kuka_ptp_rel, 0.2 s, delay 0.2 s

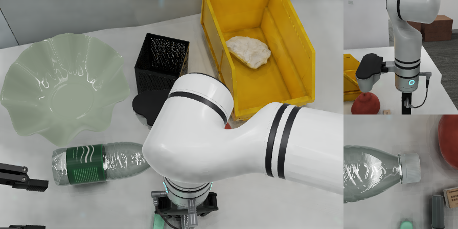R joints 73 122 -131 -39 -122 -72 243, 329 -24 11, 1 -1 -100, -16 -99 1, 13. L joints -40 -92 66 33 99 112 -69, 320 153 215, -13 -86 -49, -99 15 0, 38. Camera 165 35 666, 46 -10 -88, -22 -98 0

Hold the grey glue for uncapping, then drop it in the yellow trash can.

R: PTP_REL {A1 -0.32, A2 -0.37, A3 0.00, A4 -0.87, A5 -0.02, A6 -0.18, A7 0.03}
R: GRIP(0.0)
L: GRIP(37.0)
